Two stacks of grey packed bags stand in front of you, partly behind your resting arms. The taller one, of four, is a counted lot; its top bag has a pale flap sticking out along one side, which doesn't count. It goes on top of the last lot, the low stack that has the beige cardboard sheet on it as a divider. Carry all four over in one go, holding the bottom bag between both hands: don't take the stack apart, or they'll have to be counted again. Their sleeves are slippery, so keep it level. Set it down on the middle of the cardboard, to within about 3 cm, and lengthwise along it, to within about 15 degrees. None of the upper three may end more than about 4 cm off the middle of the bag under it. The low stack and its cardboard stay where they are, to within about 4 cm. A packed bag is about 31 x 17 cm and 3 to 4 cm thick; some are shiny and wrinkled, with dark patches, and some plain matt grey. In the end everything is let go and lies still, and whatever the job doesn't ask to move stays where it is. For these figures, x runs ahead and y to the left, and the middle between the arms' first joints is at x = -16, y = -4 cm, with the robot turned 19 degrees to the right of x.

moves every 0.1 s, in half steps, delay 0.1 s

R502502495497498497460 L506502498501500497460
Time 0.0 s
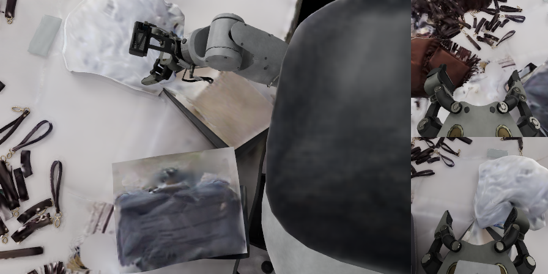C578 R460693345420559512515501599121e580687319 L418685202428556542553504585121e534683181

R504506488494494496460 L512506497504498494460
R509510475489488489460 L524512490507496486460
R514516466485484484460 L536516488511494480460e518496471
R518518454478478479460 L549522482515492474460e527492455
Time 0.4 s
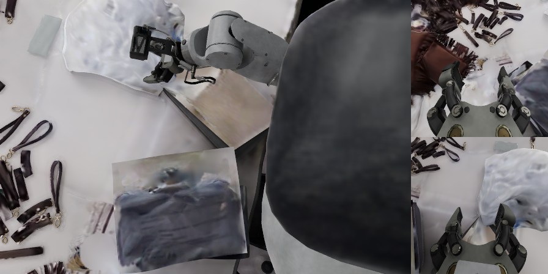C578 R462695340424564503509507599071e579687320 L421687202432559543551496586071e535683180

R522524443472474475460 L563530479515492468460
R523524439472472475460e478490552 L568532477516492465460
R524526436472470473466e481486564 L566530477518490465465e533486454
R527532439473468470481 L566532477520490464480e538482444
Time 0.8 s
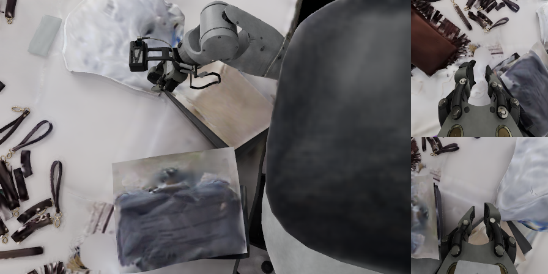C578 R466700326438574474493527596012e574686326 L434692199444567548543474587012e540681174

R523532439473470470500 L570536476517492463500
R523532439473470470500e477464587 L568538481517490463500
R527536444475468469500e472460585 L564536487520490464500e536478455
R526546442475476469500 L576546495517494463500e546472449
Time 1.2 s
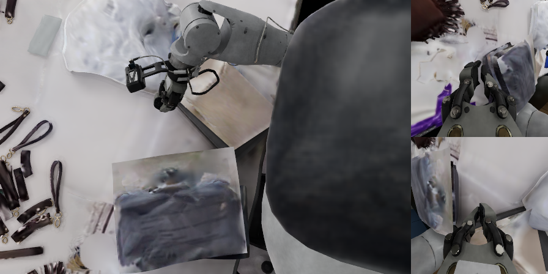C578 R471705313460576448481548586000e570682338 L445698196457572554529455584000e546679167

R525552434475482469500 L585558498513496462500
R526558420474488467500e470496501 L596570517513500462500
R526562416476492467500e471500492 L599576531514502464500e554476480
R522562422476494469500 L595574537512502467500e549472476
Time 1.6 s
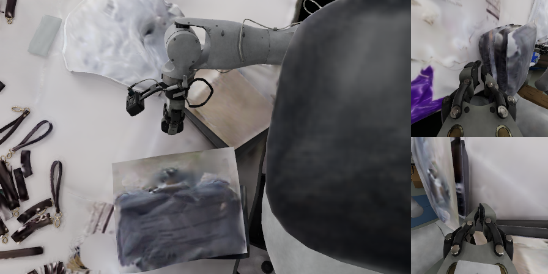C578 R477716297486569429484570570000e563679343 L463710197476575562512439578000e556674161

R519556425478496472500 L590570535509502468500
R516544438482496477500e474500489 L571556532508502473500
R514536449485496480500e475494502 L556544527507502480500e514480477
R507528475493498488500 L537530517506500487500e506474463
